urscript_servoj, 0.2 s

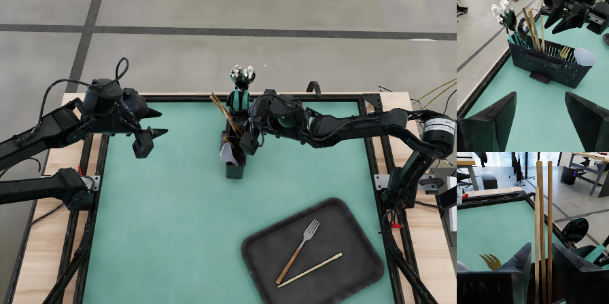R joints -22 99 54 24 5 -2, 200 -2 178, 43 83 -37, 90 -43 8, 21. L joints 40 53 41 -26 14 10, 156 206 221, 30 -75 -58, -93 -38 1, 50. Camera -298 21 1016, 42 0 -91, 0 -100 -1
servoj([-0.3847, 1.7303, 0.9488, 0.4115, 0.0894, -0.0425]) # right
rq_move(187) # right
servoj([0.6945, 0.9223, 0.7237, -0.4521, 0.2461, 0.1713]) # left
rq_move(95) # left

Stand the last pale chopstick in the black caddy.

servoj([-0.3835, 1.6715, 0.9345, 0.3675, 0.0906, -0.0420]) # right
rq_move(161) # right
